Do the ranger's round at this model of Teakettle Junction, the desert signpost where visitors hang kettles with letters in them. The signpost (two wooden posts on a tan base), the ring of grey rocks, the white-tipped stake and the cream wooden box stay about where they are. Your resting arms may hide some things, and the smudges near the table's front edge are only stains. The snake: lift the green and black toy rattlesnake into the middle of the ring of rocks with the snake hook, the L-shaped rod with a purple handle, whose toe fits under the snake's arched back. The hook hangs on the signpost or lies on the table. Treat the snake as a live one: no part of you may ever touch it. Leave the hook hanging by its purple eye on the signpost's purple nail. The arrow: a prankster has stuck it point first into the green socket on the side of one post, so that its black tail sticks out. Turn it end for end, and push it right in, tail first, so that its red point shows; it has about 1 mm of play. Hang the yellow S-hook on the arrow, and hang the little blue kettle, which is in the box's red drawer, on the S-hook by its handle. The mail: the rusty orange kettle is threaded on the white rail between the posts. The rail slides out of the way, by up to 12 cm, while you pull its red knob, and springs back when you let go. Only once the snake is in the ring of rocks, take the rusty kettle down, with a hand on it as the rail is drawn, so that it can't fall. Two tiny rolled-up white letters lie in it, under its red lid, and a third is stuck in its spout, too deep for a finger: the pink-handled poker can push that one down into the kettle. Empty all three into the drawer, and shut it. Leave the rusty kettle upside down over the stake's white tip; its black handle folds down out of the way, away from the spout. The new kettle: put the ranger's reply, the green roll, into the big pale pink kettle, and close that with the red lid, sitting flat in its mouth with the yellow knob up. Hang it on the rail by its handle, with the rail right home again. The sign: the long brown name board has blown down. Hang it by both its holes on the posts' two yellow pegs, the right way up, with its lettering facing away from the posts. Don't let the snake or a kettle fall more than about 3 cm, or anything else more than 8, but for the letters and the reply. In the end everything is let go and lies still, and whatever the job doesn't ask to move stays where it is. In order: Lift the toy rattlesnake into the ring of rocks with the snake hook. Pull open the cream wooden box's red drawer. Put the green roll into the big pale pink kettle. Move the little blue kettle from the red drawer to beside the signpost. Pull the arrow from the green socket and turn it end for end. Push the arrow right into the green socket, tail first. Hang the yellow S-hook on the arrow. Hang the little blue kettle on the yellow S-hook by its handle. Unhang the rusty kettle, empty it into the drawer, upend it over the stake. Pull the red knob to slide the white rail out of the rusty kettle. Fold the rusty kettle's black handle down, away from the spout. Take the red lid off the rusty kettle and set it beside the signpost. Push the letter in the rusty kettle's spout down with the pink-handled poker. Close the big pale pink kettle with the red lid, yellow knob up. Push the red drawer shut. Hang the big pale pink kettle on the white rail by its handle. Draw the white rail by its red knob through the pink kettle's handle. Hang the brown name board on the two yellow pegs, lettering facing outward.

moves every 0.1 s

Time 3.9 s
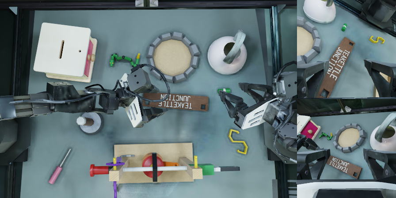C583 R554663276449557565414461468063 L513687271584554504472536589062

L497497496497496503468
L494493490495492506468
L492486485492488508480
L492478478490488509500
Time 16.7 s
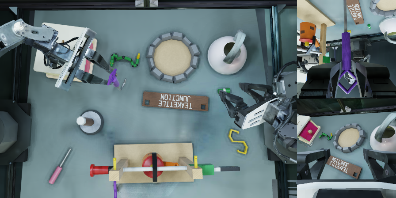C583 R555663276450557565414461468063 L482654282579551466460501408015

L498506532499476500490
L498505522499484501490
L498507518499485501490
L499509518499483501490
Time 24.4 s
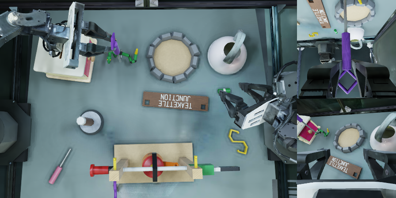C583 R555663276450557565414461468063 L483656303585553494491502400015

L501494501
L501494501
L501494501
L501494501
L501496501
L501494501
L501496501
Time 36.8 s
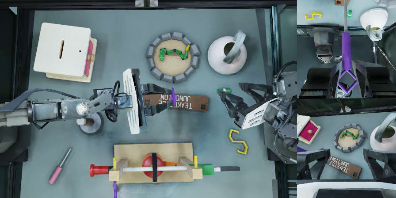C583 R555663276450557565414461468063 L519658268588545513513503401015

L503495491501495502490
L505489492500495503490
L506487495498496502490
L509478490496496501490
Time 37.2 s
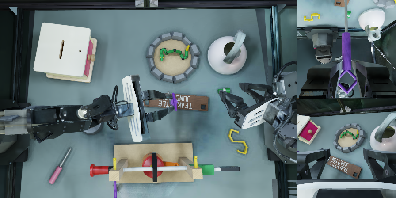C583 R555663276450557565414461468063 L519656266586548518517506402015

L513466486496496500490
L515455483497497499490
L515445481
L514440482499499499490
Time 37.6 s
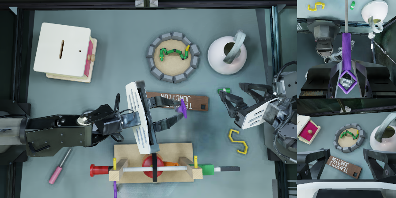C583 R555663276450557565414461468063 L522642260584550520520504402015

L513437481
L511437480499499500490
L508439478500498501490
L507444476500498502490
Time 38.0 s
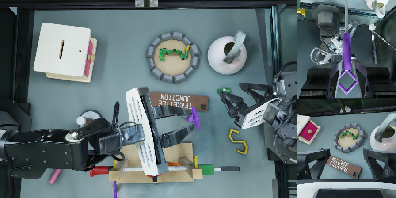C583 R555663276450557565414461468063 L524622255584550521522503403015

L502451469501495502490
L498456464501492502490
L493471460501490501490
L491484460501489501490
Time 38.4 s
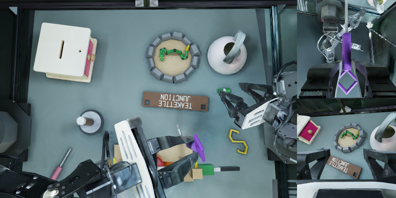C583 R555663276450557565414461468063 L522606243581552527531502405015

L491493465502489501490
L490502467502489500490
L488509468503489499490
L488513469503490500490
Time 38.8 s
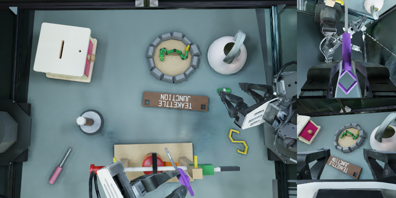C583 R555663276450557565414461468063 L515606229576552539545502411015

L487519469503490500490
L486522472502490500490
L486525474503490500490
L484530475503491501490
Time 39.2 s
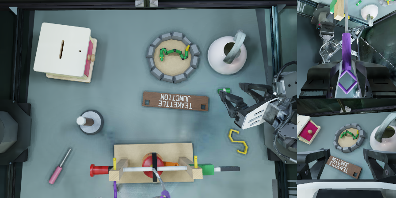C583 R555663276450557565414461468063 L509610220572552546554501416015

L483533477504491501490
L484534478504492501490
L484535480504492501490
L484537481504492501490
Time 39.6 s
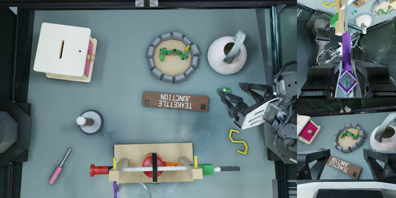C583 R555663276450557565414461468063 L501621211566551555563501423015

L484536483504492501490
L483537484504492501490
L483538485503491501490
L483539486503492501490
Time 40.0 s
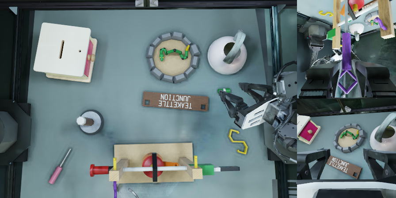C583 R555663276450557565414461468063 L494632205560551561571501429015

L482539488504491501490
L482540490504491502490
L482540492503491502490
L483537496503490501490
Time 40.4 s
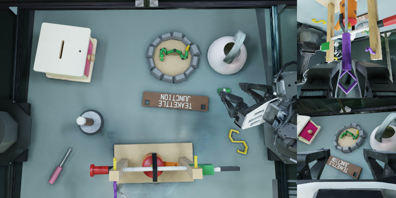C583 R555663276450557565414461468063 L488643202554551567577501437015

L486532500503490501490
L488528502503491502490
L491524502503493502490
L494519501503495501490
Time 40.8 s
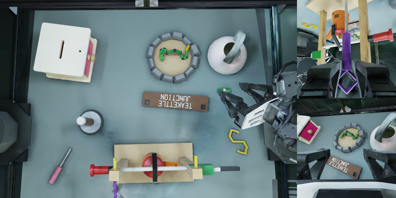C583 R555663276450557565414461468063 L483652202546551573584501446015

L496514504503496501490
L498510508503497501490
L498509509503498501490
L499508511502498501490
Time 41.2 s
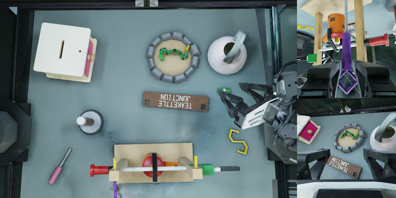C583 R555663276450557565414461468063 L481655203544550575585503448015

L499507510502498501490
L500504511
L501501511501497500490
L502499508
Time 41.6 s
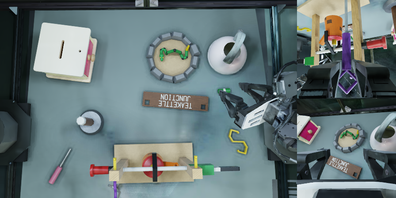C583 R555663276450557565414461468063 L481657204542550576586504449015

L502498506
L502498506
L502498505
L502498505
L503498505
L502498505
L502498505
L503498505
L502498505
L502498505
L503498505
L502498505
L505500510
L507502515
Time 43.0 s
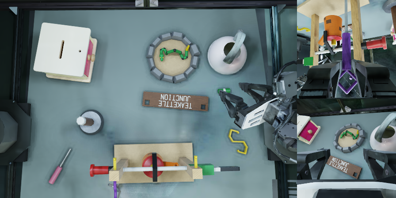C583 R555663276450557565414461468063 L481657205542550576586504450015

L507501520
L505499523
L503498518
L502498515
